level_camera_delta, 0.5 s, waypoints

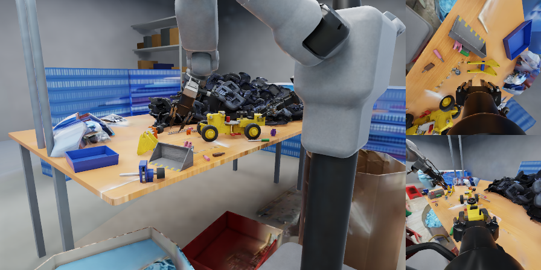R 265 193 1227, -89 45 -6, -6 1 100, 72. L -104 203 964, -36 83 43, -92 -38 -4, 30. Camera 295, 0 23 97, 100 0 0

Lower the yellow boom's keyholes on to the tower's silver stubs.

R501500500500500500501 L454524474482498511499
